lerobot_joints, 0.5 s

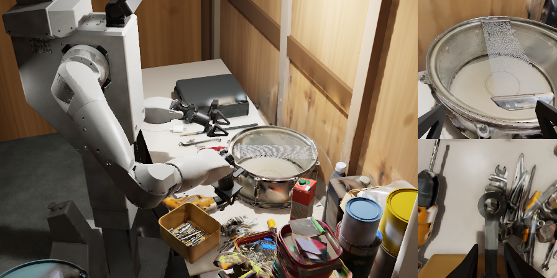R joints -62 -48 98 103 -85 -55 -20, 491 -113 127, 12 15 -98, 77 -64 0, 26. L joints -30 4 2 -125 5 26 1, 450 240 226, 93 -2 -36, -2 -100 2, 89. Camera 580 -1529 1383, -10 82 -56, 99 12 0
{"right_j1.pos": -62.4, "right_j2.pos": -47.9, "right_j3.pos": 98.0, "right_j4.pos": 103.0, "right_j5.pos": -85.1, "right_j6.pos": -54.9, "right_j7.pos": -20.0, "right_grip.pos": 29, "left_j1.pos": -30.2, "left_j2.pos": 3.6, "left_j3.pos": 1.8, "left_j4.pos": -125.0, "left_j5.pos": 4.6, "left_j6.pos": 25.7, "left_j7.pos": 0.9, "left_grip.pos": 99}

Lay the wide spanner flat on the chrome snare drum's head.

{"right_j1.pos": -71.7, "right_j2.pos": -32.9, "right_j3.pos": 96.7, "right_j4.pos": 98.6, "right_j5.pos": -117.0, "right_j6.pos": -53.5, "right_j7.pos": -45.5, "right_grip.pos": 0, "left_j1.pos": -30.0, "left_j2.pos": 3.5, "left_j3.pos": 1.6, "left_j4.pos": -125.0, "left_j5.pos": 4.4, "left_j6.pos": 25.9, "left_j7.pos": 0.8, "left_grip.pos": 99}
